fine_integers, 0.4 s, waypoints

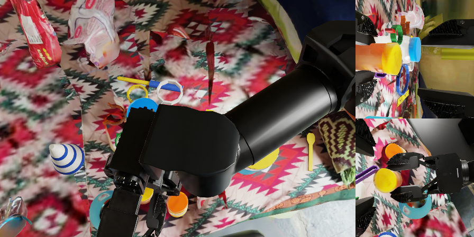R 274 47 210, -4 6 -100, 48 88 4, 68. L 271 60 125, 92 -37 -14, -37 -93 0, 40. Camera 158 6 865, 34 -8 -94, -23 -97 0
27353,4682,21019,-7561,-29910,-790,6756,27112,6005,12535,21595,-4142,18761,3952

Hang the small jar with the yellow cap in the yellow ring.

26578,6221,21344,-6021,-30825,66,6819,27112,6004,12537,21612,-4166,18758,0
